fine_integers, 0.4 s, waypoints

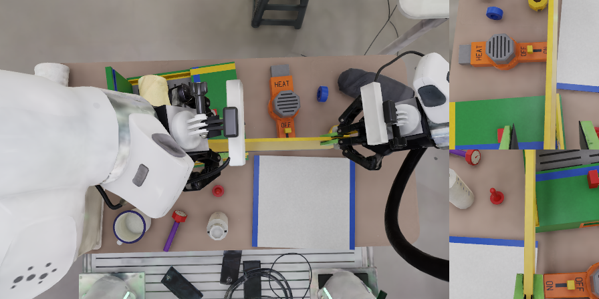R 494 -199 335, -9 61 -79, 100 5 -8, 7. L 492 3 422, 7 -54 -84, -99 -13 0, 49. Camera 451 -5 845, 6 1 -100, -2 -100 -1
49421,-19853,33451,-17952,-18317,-5284,732,49182,315,42231,20308,-17731,5995,4899

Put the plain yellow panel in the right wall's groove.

50646,-18272,34451,-17748,-19356,-5213,0,49207,289,42262,20330,-17728,5996,4952
